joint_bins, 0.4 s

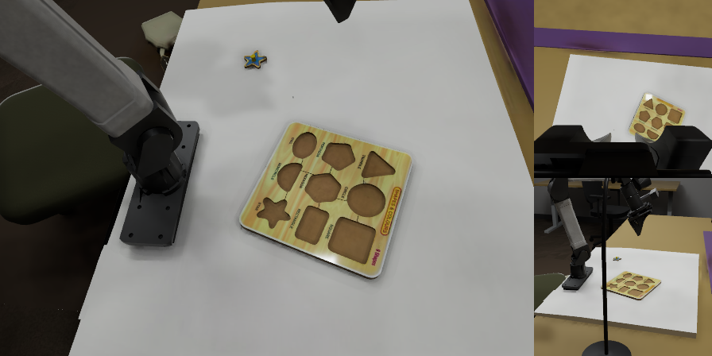R joints 34 74 71 -62 13 25, 230 131 186, 48 5 -88, 10 -100 -1, 45. Camera 203 -231 409, -12 50 -86, 99 8 -9

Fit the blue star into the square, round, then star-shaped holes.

153 144 128 120 121 154 140
